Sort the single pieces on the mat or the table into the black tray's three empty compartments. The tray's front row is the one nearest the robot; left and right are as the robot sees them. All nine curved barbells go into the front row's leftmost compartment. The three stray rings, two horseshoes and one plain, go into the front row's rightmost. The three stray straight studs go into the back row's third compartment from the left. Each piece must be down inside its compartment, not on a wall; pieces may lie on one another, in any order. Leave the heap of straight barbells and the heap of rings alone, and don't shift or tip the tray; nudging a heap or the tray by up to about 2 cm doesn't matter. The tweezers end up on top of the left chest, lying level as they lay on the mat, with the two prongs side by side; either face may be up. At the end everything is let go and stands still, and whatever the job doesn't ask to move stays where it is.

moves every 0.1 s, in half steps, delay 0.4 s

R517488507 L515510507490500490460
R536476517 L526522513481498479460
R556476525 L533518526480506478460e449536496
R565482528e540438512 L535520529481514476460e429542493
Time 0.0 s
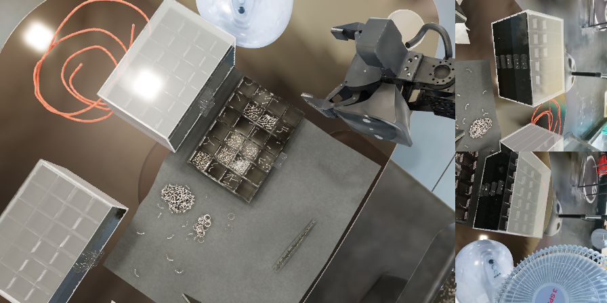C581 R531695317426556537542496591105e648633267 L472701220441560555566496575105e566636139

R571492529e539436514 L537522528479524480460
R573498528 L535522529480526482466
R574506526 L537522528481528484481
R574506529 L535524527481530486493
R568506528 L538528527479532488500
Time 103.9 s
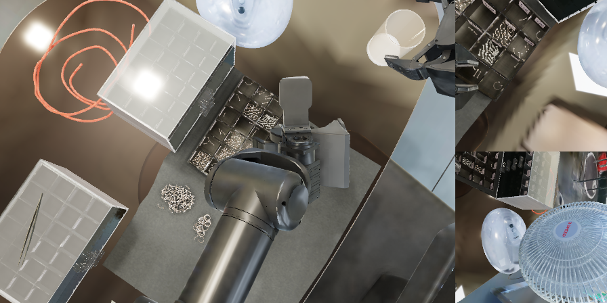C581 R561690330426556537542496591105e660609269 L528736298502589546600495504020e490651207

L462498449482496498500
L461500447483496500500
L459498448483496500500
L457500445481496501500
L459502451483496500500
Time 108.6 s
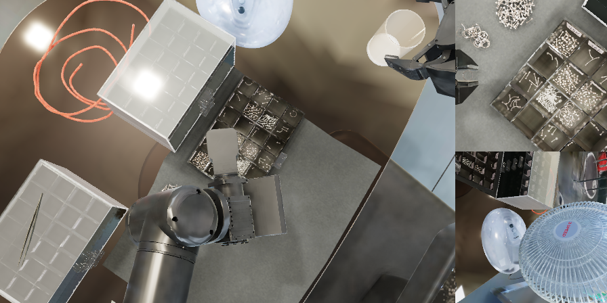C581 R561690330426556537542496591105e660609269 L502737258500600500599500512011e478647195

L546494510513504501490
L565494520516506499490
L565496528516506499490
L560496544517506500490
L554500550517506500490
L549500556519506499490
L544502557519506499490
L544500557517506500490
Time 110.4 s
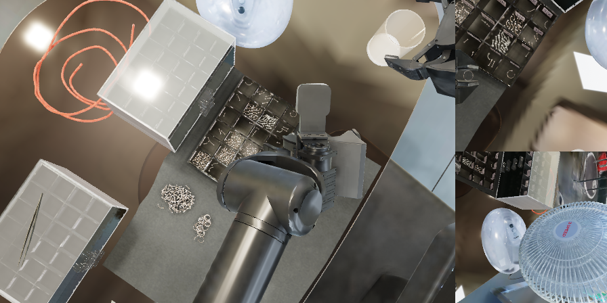C581 R561690330426556537542496591105e660609269 L533734294501590543600499498011e494654205

L495506513504502502490
L487508516506502501490
L487508516506502501490
L490506514
L494506512503502501490
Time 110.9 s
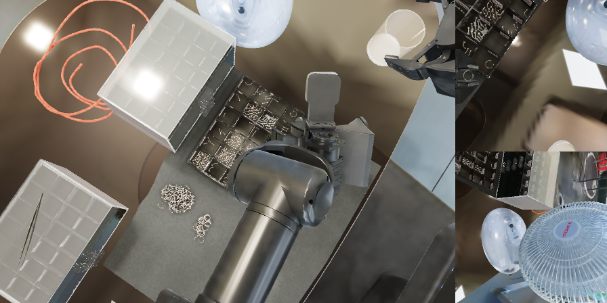C581 R561690330426556537542496591105e660609269 L536735301502587549600499496011e496654209

L492504510
L493506507503500501490
L492506510506500501490e507504495
L496506508
L501504502502500499514
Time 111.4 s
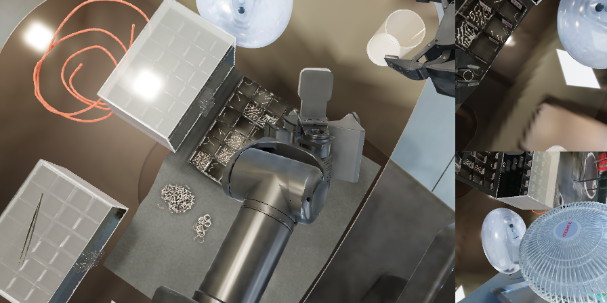C581 R561690330426556537542496591105e660609269 L534736305503585552600500495011e496653210

L501500502500500500509
L500500500500500500507
hold
hold
hold
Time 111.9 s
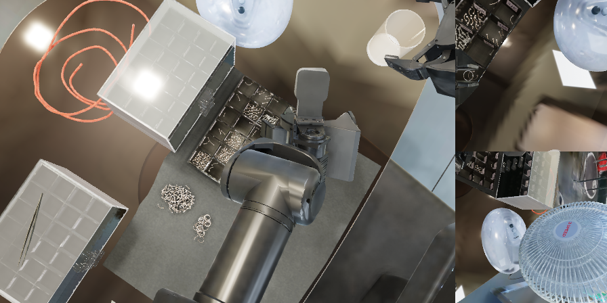C581 R561690330426556537542496591105e660609269 L532737307503584554600500495015e496653209

hold
hold
hold
L480494485494508502500
L457488469488514504500
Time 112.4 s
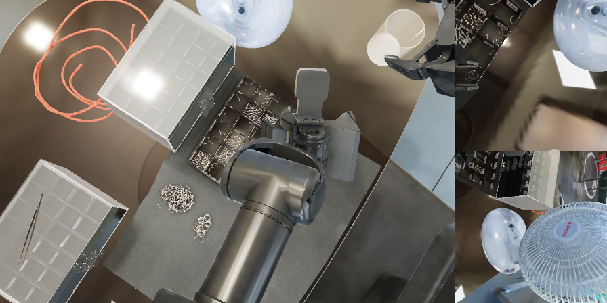C581 R561690330426556537542496591105e660609269 L532737307502584554600501495019e496653210

L437488466487516506500
L440492466490516507500
L441498463488518508500
L442500462486518507500
L441500463487518506500e467478494
L441500463487516506500e469478490
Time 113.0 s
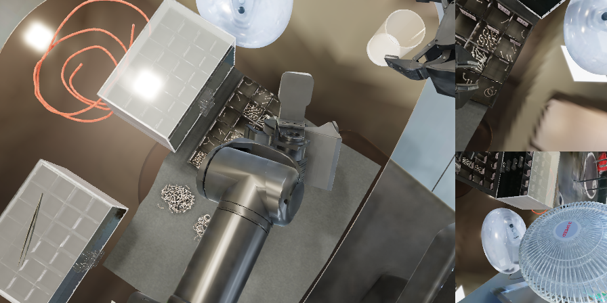C581 R561690330426556537542496591105e660609269 L524736300505588547599502486019e488650208

L439500462487516506500
L439498464488518508500
L438502460487516509500
L441502461487516509500
L438502460486518507500
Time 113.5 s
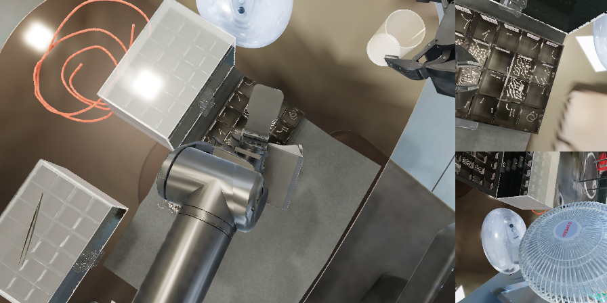C581 R561690330426556537542496591105e660609269 L510736290508593536595503470019e478643206

L435502460486518507500
L435502462487516509500e478476493
L435502460487516509500e480478492
L442504458487516506500
L439506462487518506500
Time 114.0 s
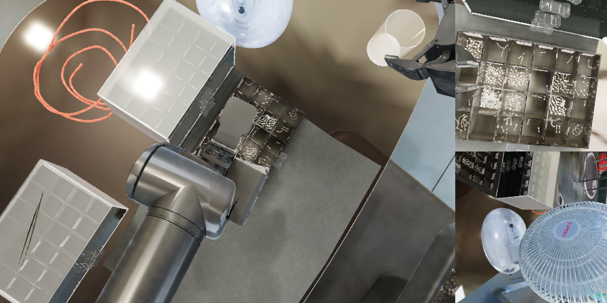C581 R561690330426556537542496591105e660609269 L495737280507597523589504455019e470635206

L439512462487516506500
L443514464488514508500
L459510472492510506500
L467510481493508505500
L469510483493508505500
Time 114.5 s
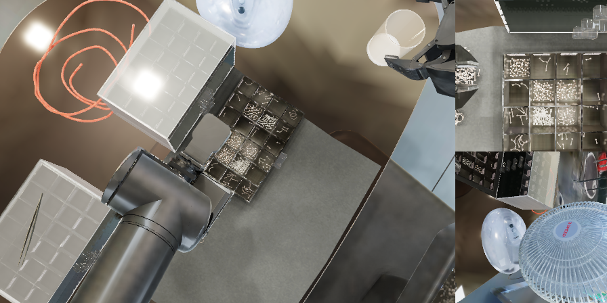C581 R561690330426556537542496591105e660609269 L481738271505599511581502442019e465629206

L471508483493506505500e501504494
L479506488495506503500e501506494
L488508489
L490504492
L489504491497502502500
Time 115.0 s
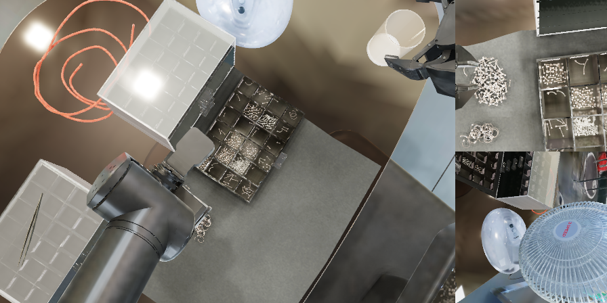C581 R561690330426556537542496591105e660609269 L472740265502600505577501436019e464626206

L487504492
L485504493497504502500
L485504493
L489504495498504501500
L493502497
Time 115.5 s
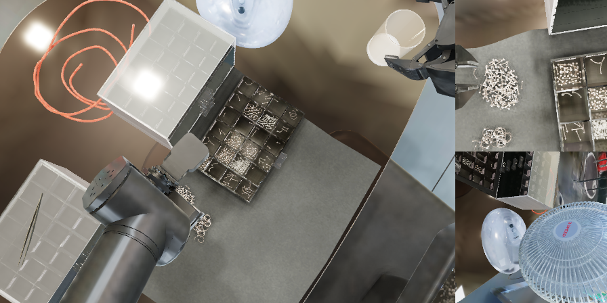C581 R561690330426556537542496591105e660609269 L469742263501600502575500433019e464626205

L494500499
hold
hold
hold
hold
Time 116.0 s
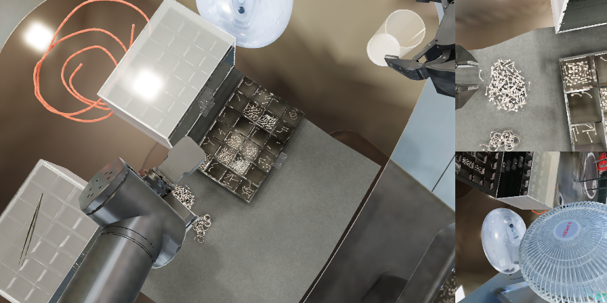C581 R561690330426556537542496591105e660609269 L467743261501600500573500431019e464626206

hold
L501508502
L503516501
L503518498
L502516496
L506510501
L508506504
L508504504
L503504501
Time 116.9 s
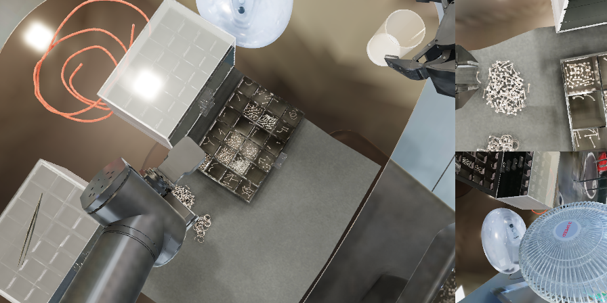C581 R561690330426556537542496591105e660609269 L466745262500600500573500431019e465627206

L502504499498498501481e505512494
L502502499498498501481e504512492
L506502501502498499488
L503502498502500499487
L502500499500500500487
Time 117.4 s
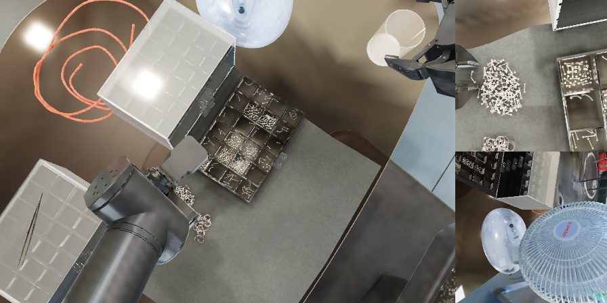C581 R561690330426556537542496591105e660609269 L467746262500600500572500431016e466628207

L502486499
L502472499
L499456503
L501446504
L502464506
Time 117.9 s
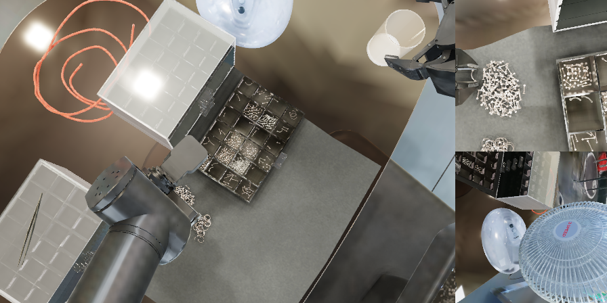C581 R561690330426556537542496591105e660609269 L467746262500600500573500431013e466629206

L502486506
hold
hold
hold
hold
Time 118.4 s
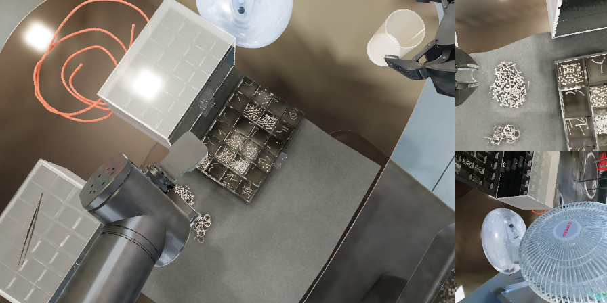C581 R561690330426556537542496591105e660609269 L467737262499600500573500431013e462624204

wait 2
L522500504500492500490
L547500509500484500490
L571500514501478497490
L575500516501476497490
L575498516502476499490
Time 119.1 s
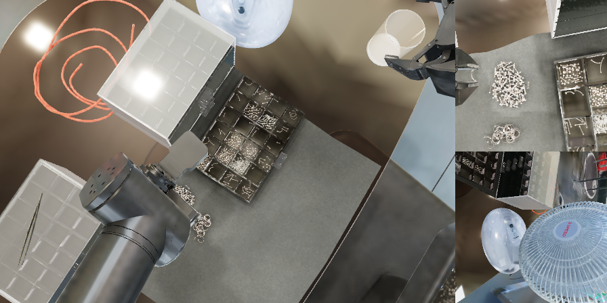C581 R561690330426556537542496591105e660609269 L468737262499600500574500432013e463625204

L577498517502476499490
L577500517501476497490
L577500517501474497490
L545500508501484497490
L542502505499486496490
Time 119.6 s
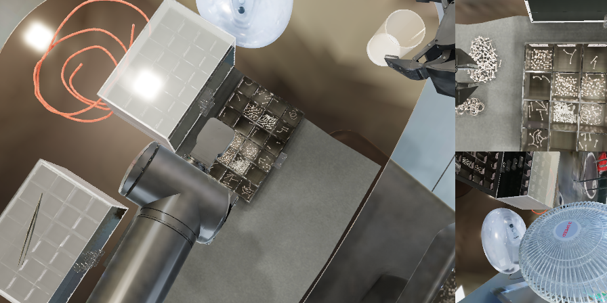C581 R561690330426556537542496591105e660609269 L483737265498600499586501449013e470634206

L539500507500484500490
L553502510501484497490
L528502505501490497490e513506508
L521504502501492497490e502498510
L511504505499492503490
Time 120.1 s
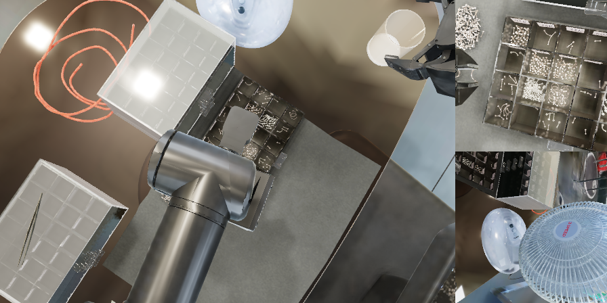C581 R561690330426556537542496591105e660609269 L497737267499600500593501464013e480644207

L521506505500492500490
L522506504499494498490
L514504500500494500490e501496509
L514502503e491492508
L503506501498496501490
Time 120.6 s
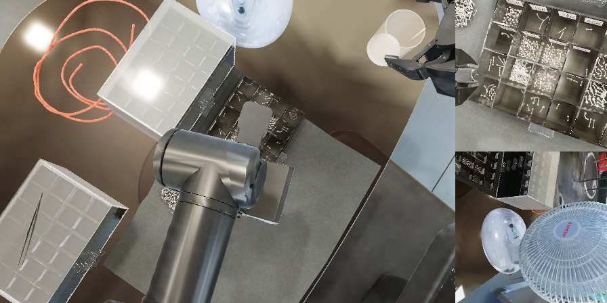C581 R561690330426556537542496591105e660609269 L503738269499600500596501471013e485648209

L506506501
L509506503500496500490
L507502503500498500514
L503500501500498500509e480482509
L501498502500500500507e480482509
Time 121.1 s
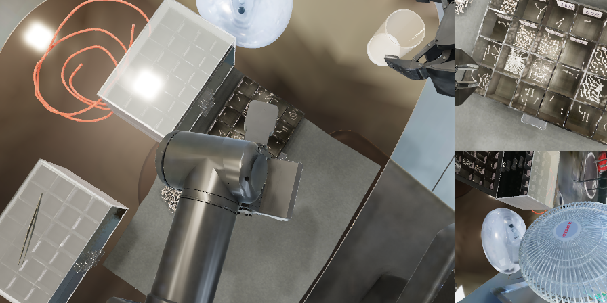C581 R561690330426556537542496591105e660609269 L507739269500600500597500476013e487648210

L487502499
L496502498
hold
hold
L496500501
